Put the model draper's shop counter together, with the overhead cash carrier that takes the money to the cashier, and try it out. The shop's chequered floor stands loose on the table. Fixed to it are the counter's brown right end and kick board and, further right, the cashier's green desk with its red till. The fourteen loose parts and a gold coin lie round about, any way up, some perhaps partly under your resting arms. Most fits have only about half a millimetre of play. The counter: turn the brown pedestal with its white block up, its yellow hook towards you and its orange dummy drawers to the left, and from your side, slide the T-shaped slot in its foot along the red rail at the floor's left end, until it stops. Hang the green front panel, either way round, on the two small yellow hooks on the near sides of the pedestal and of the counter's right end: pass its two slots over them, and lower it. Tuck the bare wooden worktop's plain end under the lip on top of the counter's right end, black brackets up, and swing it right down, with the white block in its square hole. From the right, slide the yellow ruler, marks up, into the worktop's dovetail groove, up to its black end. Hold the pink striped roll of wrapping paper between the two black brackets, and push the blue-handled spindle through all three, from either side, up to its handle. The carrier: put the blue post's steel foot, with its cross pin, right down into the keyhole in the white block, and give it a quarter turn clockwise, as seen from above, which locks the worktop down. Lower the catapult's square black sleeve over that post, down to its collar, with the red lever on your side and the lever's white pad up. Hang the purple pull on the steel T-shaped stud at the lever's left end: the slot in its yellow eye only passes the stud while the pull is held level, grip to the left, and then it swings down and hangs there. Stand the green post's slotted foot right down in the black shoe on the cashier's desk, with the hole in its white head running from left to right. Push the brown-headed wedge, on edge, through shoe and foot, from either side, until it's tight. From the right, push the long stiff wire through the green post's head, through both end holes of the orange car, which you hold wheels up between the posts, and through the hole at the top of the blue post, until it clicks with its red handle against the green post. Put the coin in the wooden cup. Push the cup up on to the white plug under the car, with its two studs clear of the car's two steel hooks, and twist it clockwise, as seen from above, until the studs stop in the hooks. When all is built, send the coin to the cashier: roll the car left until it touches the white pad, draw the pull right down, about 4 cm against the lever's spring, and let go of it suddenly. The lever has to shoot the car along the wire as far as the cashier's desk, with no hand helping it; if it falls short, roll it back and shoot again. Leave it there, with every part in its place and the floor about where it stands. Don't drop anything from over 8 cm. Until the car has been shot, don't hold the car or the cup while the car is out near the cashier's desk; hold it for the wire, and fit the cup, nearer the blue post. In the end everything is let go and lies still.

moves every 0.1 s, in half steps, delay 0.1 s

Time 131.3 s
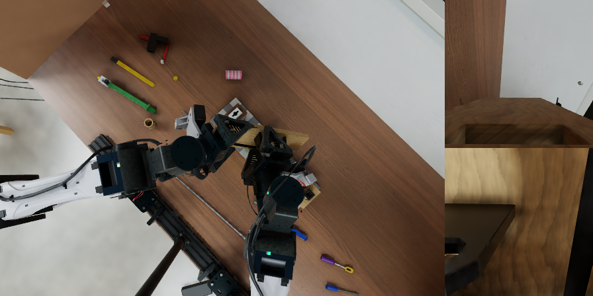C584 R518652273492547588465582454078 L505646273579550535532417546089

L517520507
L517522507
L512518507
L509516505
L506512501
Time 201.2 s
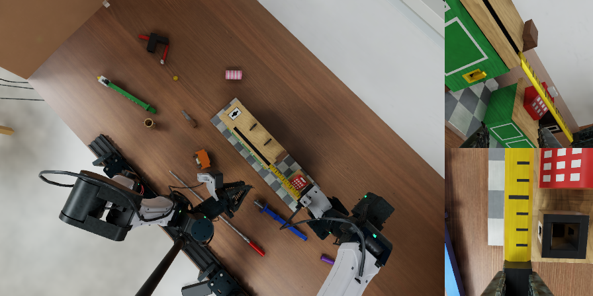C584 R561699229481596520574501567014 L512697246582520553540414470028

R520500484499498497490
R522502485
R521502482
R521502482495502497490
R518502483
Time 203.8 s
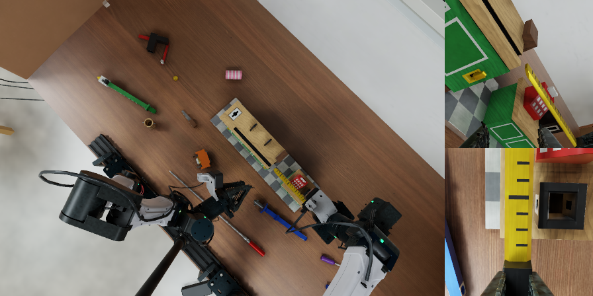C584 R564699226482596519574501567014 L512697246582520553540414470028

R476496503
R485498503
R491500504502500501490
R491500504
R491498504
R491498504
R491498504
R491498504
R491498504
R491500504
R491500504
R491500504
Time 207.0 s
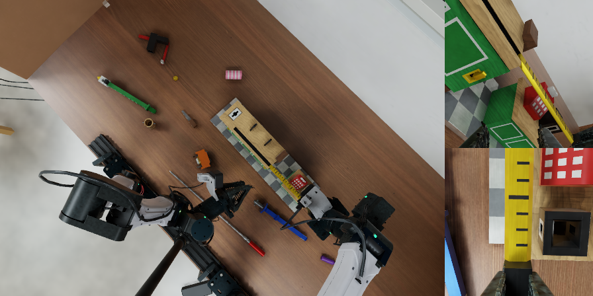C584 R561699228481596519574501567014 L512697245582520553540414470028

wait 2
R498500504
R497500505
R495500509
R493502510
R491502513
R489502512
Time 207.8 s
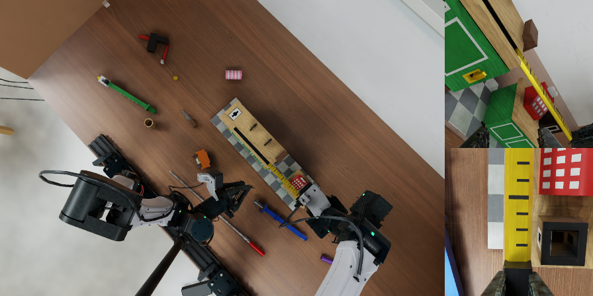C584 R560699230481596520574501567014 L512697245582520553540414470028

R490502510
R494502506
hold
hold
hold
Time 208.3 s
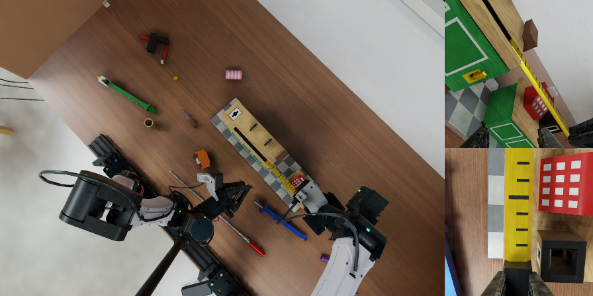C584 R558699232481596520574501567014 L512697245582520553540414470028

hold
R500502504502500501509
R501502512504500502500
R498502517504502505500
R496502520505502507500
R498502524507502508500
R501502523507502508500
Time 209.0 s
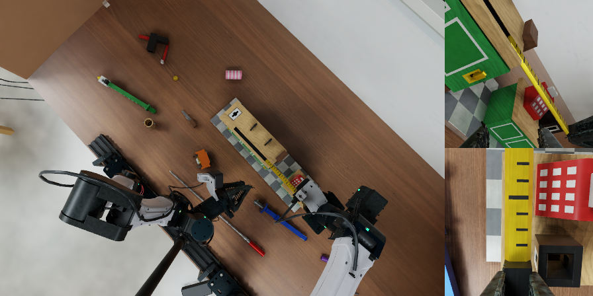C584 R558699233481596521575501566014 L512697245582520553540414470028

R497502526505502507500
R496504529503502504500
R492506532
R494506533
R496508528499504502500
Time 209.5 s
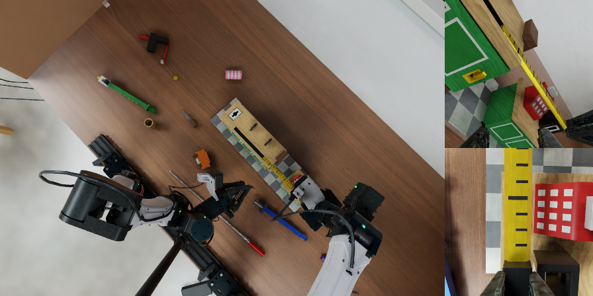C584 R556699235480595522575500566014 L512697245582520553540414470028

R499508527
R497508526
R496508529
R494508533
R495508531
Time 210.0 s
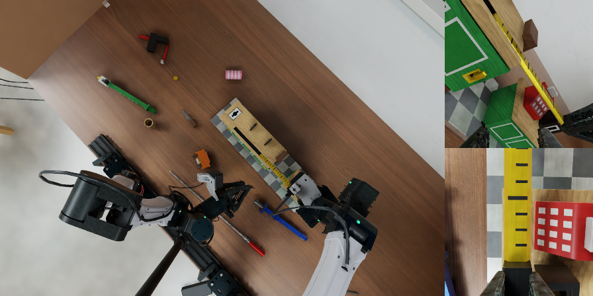C584 R553699238480596522575500566014 L512697245582520553540414470028

R495508531
R495508531
R495508531
R497508530
R498508529
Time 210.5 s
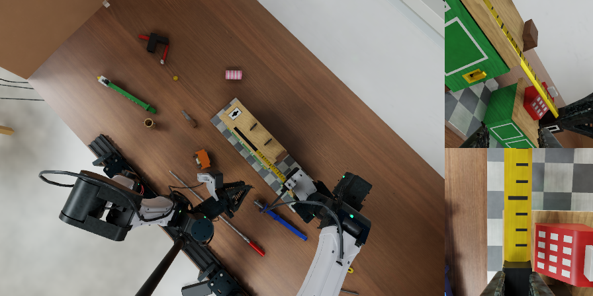C584 R551699240480596521575501566014 L512697245582520553540414470028

R497508530
R496508529
R495506531
R496508529
R497508530
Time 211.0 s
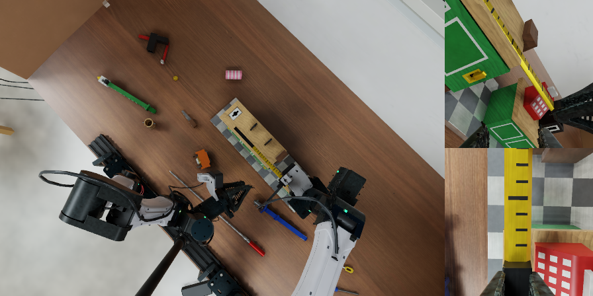C584 R549699243480596522575501566014 L512697245582520553540414470028

R496508529
R496506529
R498506529
R498508529
R497508530
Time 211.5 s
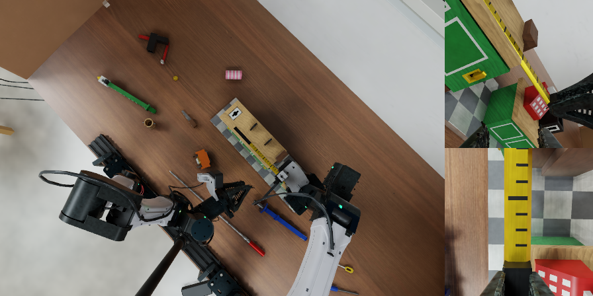C584 R546699245480596522575501566014 L512697245582520553540414470028

R496508529
R497508530
R497508530
R497508530
R498508529
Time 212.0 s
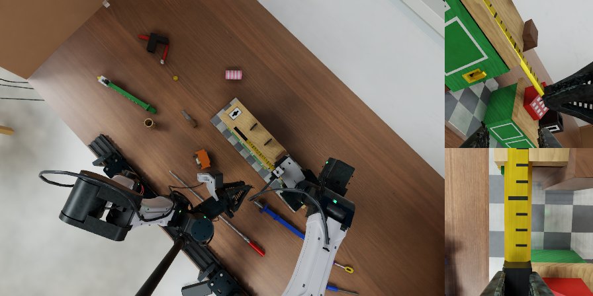C584 R543699248480596522575501566014 L512697245582520553540414470028

R498508529
R498508529
R497508530499502497500
R497508530
R497510530
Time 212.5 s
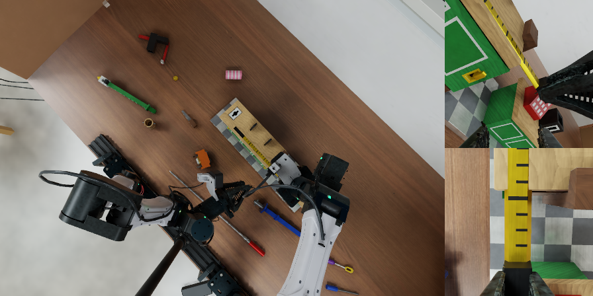C584 R541699251480595522575501566014 L512697245582520553540414470028

R498510529
R498510529
R501510528
R500508525
R497506523
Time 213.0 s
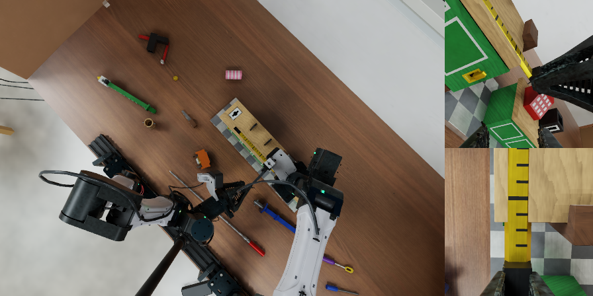C584 R538699253480596522575501566014 L512697245582520553540414470028

R495506522499500497500
R493504521
R493504521499498497500
R489502524
R488502523
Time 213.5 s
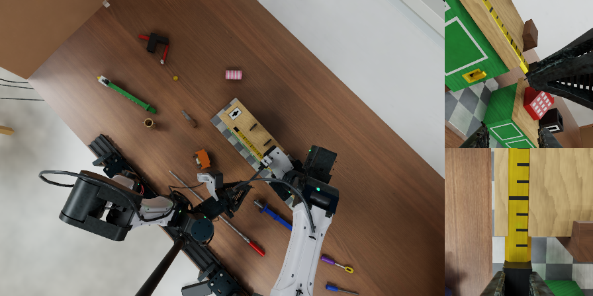C584 R537699254481596521576501565014 L512697245582520553540414470028

R490502522
R494502520
R497502519
R497502519
R497502519
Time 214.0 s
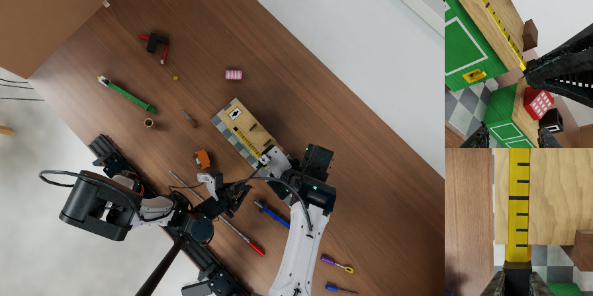C584 R536699255482596520576500565014 L512697245582520553540414470028

R497502514
R501502507
hold
hold
hold
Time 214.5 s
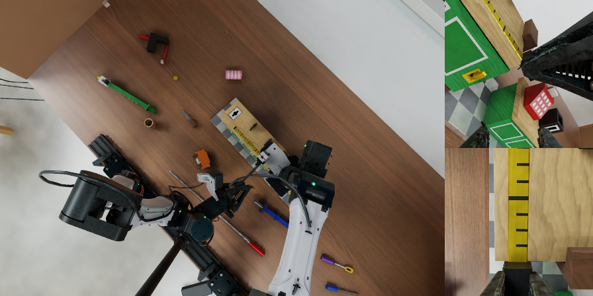C584 R535699257481596521575500566014 L512697245582520553540414470028

R500500500500500500516 L504504500501504503525
R501500498500500500516 L508508502501508507525
R502502496498500499509 L516478520510518515512
R503504495 L523446542520526522500
R519482481 L513418573532536533500
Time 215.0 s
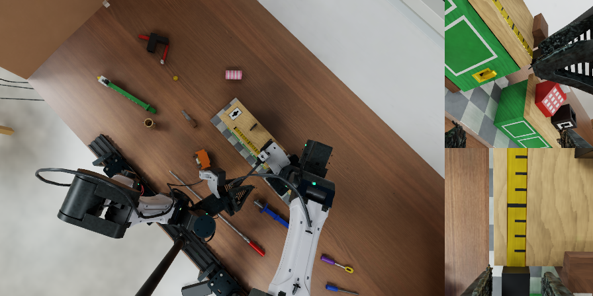C584 R535699257480596522575500566029 L513697250582527550548420465053

R534460466495500497500 L504414589543546546500
R543444466496510495500 L493424594549554552500
R553436474499518490500 L490430586551562553500
R568468457496544482500 L486440577551570553500
R585498435491570475500 L483444573551576553500
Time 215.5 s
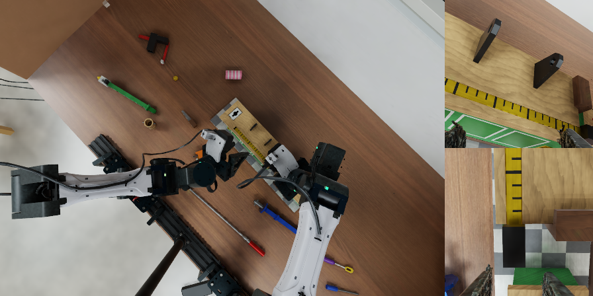C584 R539693254481596520578503563029 L507689274576549544565452441053

R598514407489590469500 L482450575547586548500
R600516390490598467500 L481456581543592546500
R592514384496602466500 L482462601539596533500
R588514379497602467500 L482464618536600522500
R579516374502602467500 L482474634534592505500
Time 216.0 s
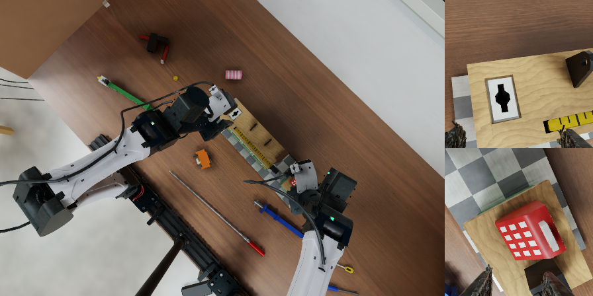C584 R555697240508597522598488517029 L497685298565572524546487412053

R574520372505602466500 L488484644534584491500
R564522364508602468500 L490518640531568485500
R561522362511602467500 L491542638527556483500
R554522358515602465500 L497576623520542488500
R547522357517602464500 L504596616518530492500
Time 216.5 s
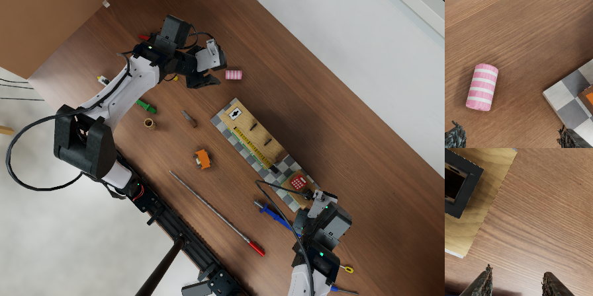C584 R566703218539591515584472453029 L491695333570571506510499400053

R539524353522600464500 L523604562509524496500
R532524352524600463500 L537600515501522498500
R521526348524598463500 L532554495500516496500
R515528349527596462500 L529514497503512495500
R507528347529594459500 L522488501504508493500
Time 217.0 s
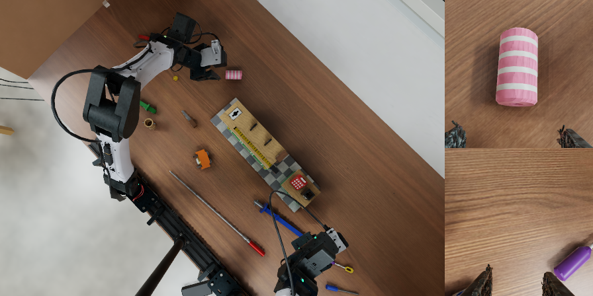C584 R571710197560580504543472414029 L492715340569573500501499400053

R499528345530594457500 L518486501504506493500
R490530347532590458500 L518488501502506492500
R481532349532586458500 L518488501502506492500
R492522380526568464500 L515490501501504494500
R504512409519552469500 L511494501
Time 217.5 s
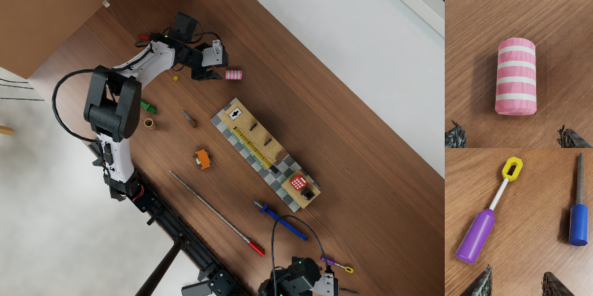C584 R571717174576564487489493401029 L494714340570571499499500400053

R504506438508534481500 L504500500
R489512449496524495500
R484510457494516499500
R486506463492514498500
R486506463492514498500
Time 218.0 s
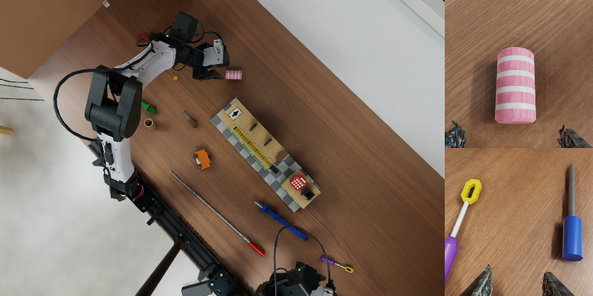C584 R573717169580558482476504403029 L495713340571570499498500400053

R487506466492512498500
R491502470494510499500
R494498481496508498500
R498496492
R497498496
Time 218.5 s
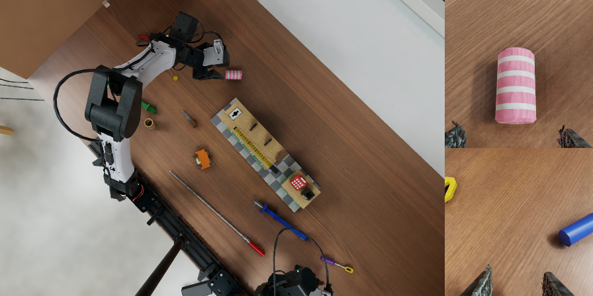C584 R571718165579557476470501404029 L495713340571570499498500400053

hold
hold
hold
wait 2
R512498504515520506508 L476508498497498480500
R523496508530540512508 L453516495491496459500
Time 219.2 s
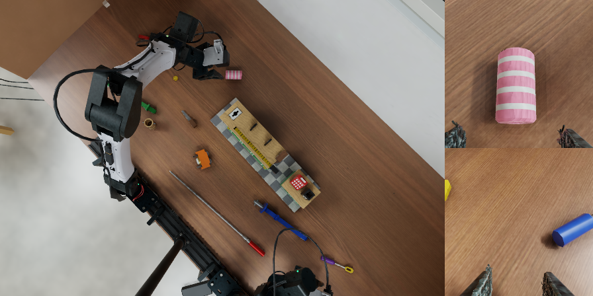C584 R570719164577558474468499405031 L495713341572569500497502400053

R540484519544564510500 L448526483487496457500
R546480525550580509500 L455524482490498460500
R536476517543592505500 L481514476491502475500
R532470513537600499500 L491510470487504486500
R533462506527600492500 L493508476488502493500
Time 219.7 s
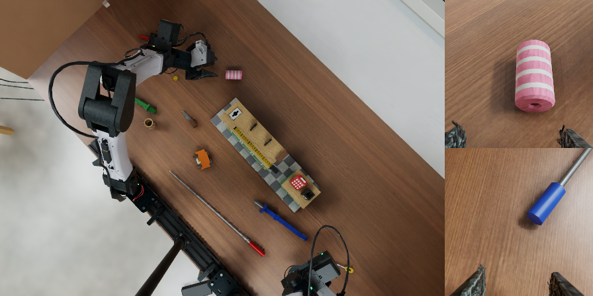C584 R572716164544575451428497430036 L490715343586550502499505400053

R535462503518598487500 L490510481490500497500
R532490488509576487500 L489512483489498499500
R531520476503558490500 L488514484491498500500
R516526479502534496500 L490510490493498501500
R513516493501518498500 L491506495
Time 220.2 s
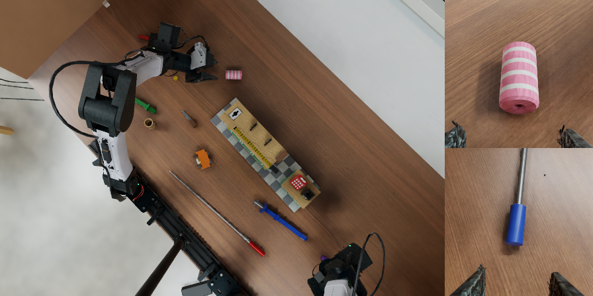C584 R575714160519575437405499470036 L489716340587549500499502400053

R512504507504508497500 L494502499
R512502507 L496502498
R511504506
R511504506
R507504504
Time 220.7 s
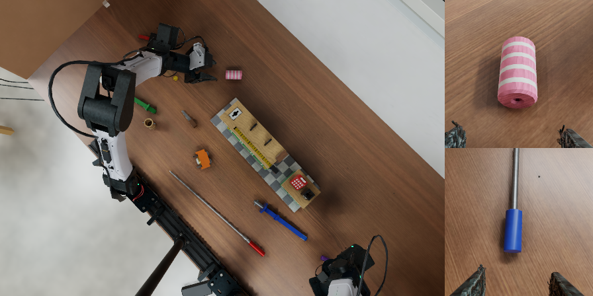C584 R577714160518575437404501473036 L489716340587549500499501400053

R503504504
hold
hold
hold
hold
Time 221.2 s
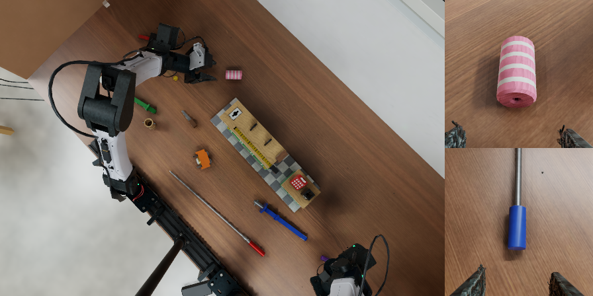C584 R577715161518576437404500474036 L489716340587549500499501400053

R502518483496496503500 L526512498
R503534470495492504500 L548522496501500503500
R497544460491490509500 L558532493
R483534464488488514500 L546532486496500507500
R486528467489490512500 L541522495497498505500
R493522471492492507500 L536514506503498504500
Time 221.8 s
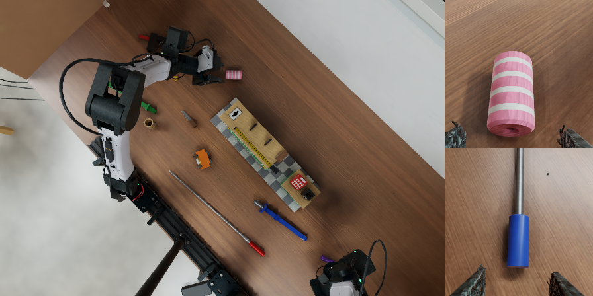C584 R578720157518577438404500473036 L495719340587549500499501400053

R492524468492494507500 L541512508
R488522471492494507500 L540508510504500500500
R488518475492496507500 L536500517507500499500
R494514478493498505500 L527498517507500499500
R499512481495498502500 L522502514506500501500
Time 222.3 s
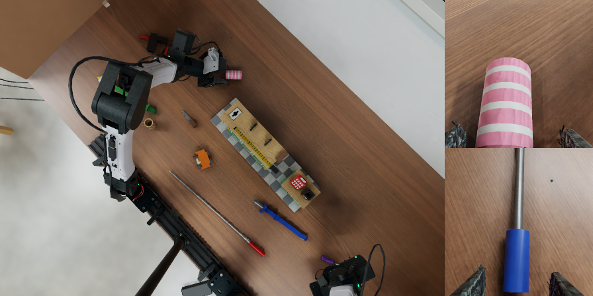C584 R579724154517577438404499472036 L499722339587549499499499400053

R502510483496500498500 L518508509
R501510485496500498500 L518510509504500500500
R498510487496500500500 L519508508
R492508489 L517504507
R493504492 L517500507
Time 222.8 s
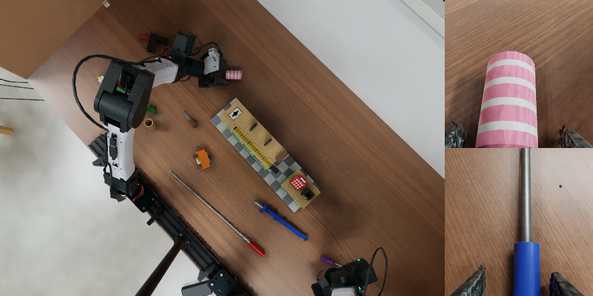C584 R581726152517577439403501475036 L500724339587549499500498400053

R493504492 L517498507506502501500
R493504492 L517498507506502501500
R493504492 L517498507506502501500
R491502491 L514498508506500501500
R493502492 L509496509506500501500
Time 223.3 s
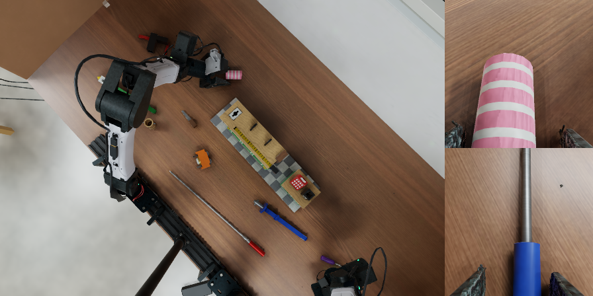C584 R580726152518577438403501474036 L501724339587549499499499400053

R496500495 L503498506
L502498505
hold
hold
hold
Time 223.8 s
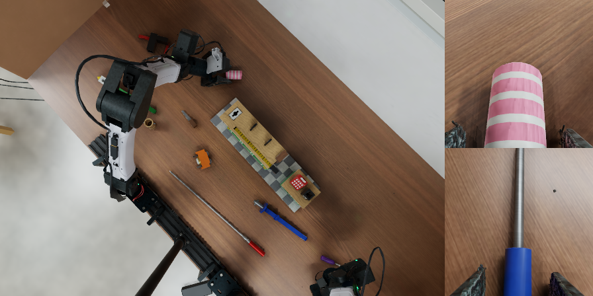C584 R580726151518576437404500473036 L502723340587549500500501400053

hold
R500500500501500498463 L499502497500500500460
R500500500501500498463 L499502497500500500460
R499500502500500500487 L499500497500500500467
R499500502502500501487 L499502497498500499470
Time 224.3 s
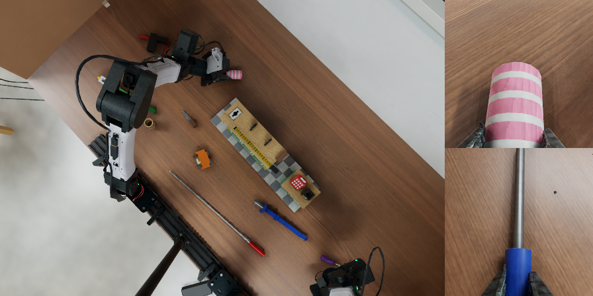C584 R580726151518575437404501473013 L502723340587549500499501400030

R499500502502500501487 L499502497498500499470
L499502497500500500470
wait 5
L499502497
L499502497
L499502497
hold
hold
hold
R509460505504498497490 L500456500505502498490
R516418509505496496490 L499412502513504498490
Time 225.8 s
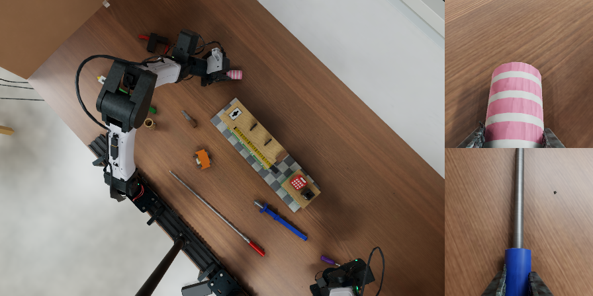C584 R579726151517576437404500473013 L502723340587549500499501400030

R525398543515474501490 L512376482519514494490
R537396575524452502490 L529346472530526487490
R529420590526430514490 L550338445539538482490
R519438599525416525490 L565338426545548479490
R514452601521408529490 L567338409549554476490
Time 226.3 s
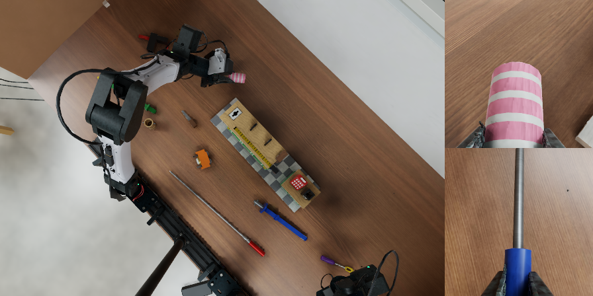C584 R581710161524585454414497449013 L506707329586550489484506401030

R514456601518404526490 L567338402553556474490
R510458603515402522490 L557346394553558469490
R506458603515402519490 L551354389552558467490
R503456604515400515490 L543364382551558464490
R499456604517400511490 L538370375552560462490
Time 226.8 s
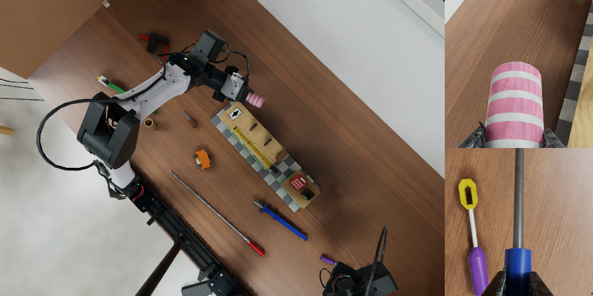C584 R581706176527594478452493412013 L517689307583547470454527415030

R496456605517400507490 L524408376540554467490
R493454605516398504490 L514446381533548472490
R490462606515398501490 L510492431519530481490
R489470608515398501490 L511526472510516490490
R485468608517398498490 L509516500505506491490
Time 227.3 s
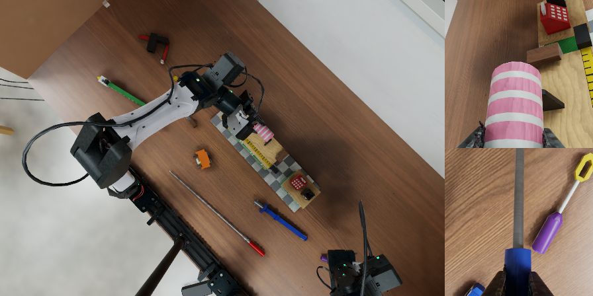C584 R579702193523597505517501402013 L522682285577544455437549440030

R485464608519398494490 L504510502
R479466607521398491490
R476466608522398489490 L499490497
R473464606524400486490 L499490497
R470462606525400484490 L499490497
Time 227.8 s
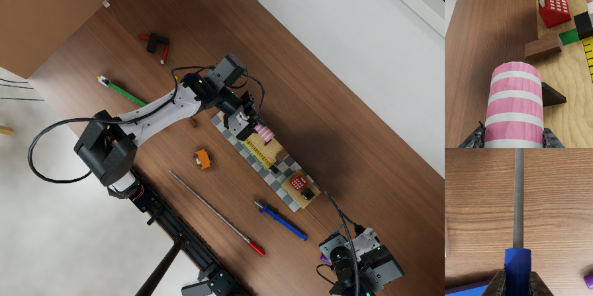C584 R576697208516595527566510425013 L523684285577544454437549441030

R466460605527400480490 L499490497
R462460604528400478490 L500490500
R459460601531402476490 L500492500
R457458602534404475490 L499494502
R452458597537406474490 L499496502
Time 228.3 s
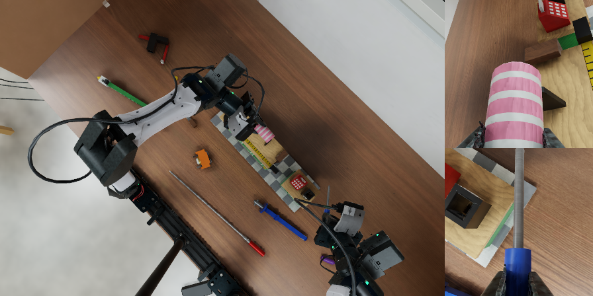C584 R569692226502588548598507482013 L523684285577543453436550441030

R450458598538406473490 L501496503
R444458595540406472490 L501496503
R443460594543408471490 L501496503
R438464594545410472490 L501496503
R436468593546412473490
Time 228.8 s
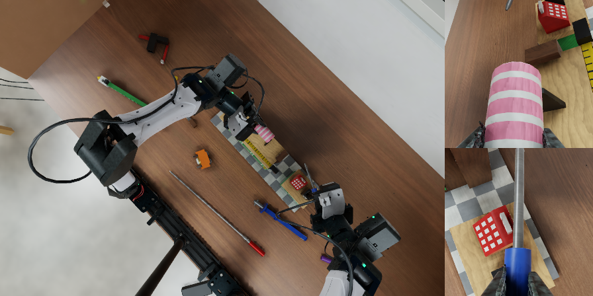C584 R561688240486578561594492532013 L523684285577543453436550441030

R433494591540422481490
R432520588533432489490
R448532567518460496490
R468530546504484500490
R483510527
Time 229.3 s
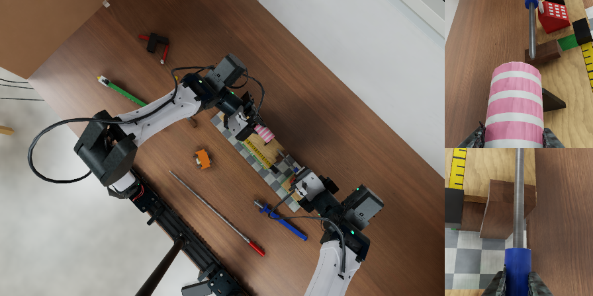C584 R551692255468569565573474564013 L523684285577543453436550441030

R489506517
R492508514
R493508512
R493508512
R493508512
R494504511
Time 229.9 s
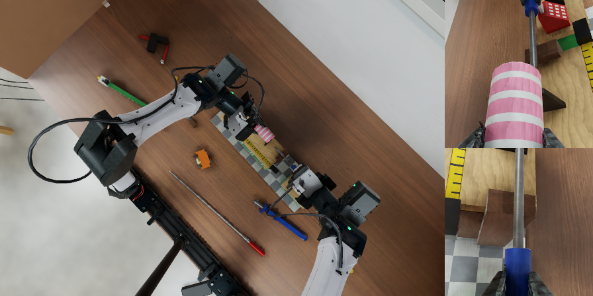C584 R550693256467569564572475564013 L523684285577543453436550441030

R498500508
R501494507
R502494505
R503494504
R501496503
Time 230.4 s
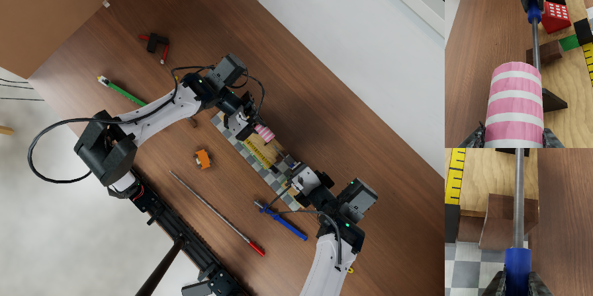C584 R549693257466569564573476564013 L523683285577543453437550441030

hold
hold
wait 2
L497504505500496500490
L495506509500494500490
L494510511497492501490
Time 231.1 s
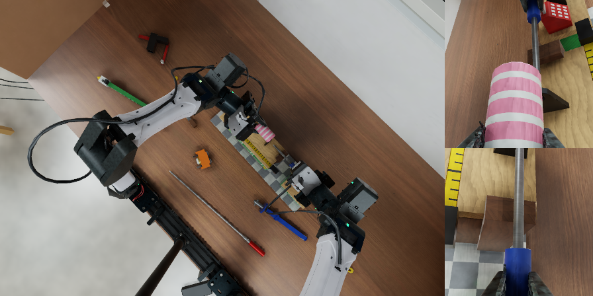C584 R549693257466569564573476564013 L524683286578542454438552442030

L490518506495494504490
L487526502494494506490
L486532501494496506490
L487536500494496506490
L487540500494496506490
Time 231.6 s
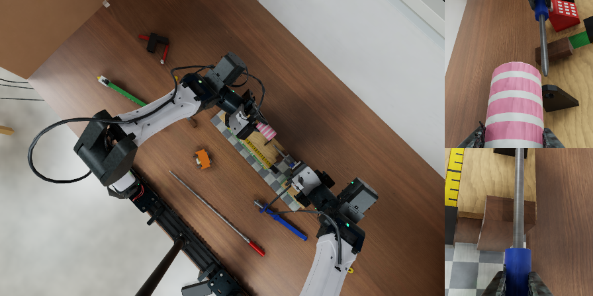C584 R549693257466569564573476564013 L524683286579541455439554442030

L487542500493496508490
L487540500492496507490
L488542501493496508490
L488546501491496509490
L488546501491496509490
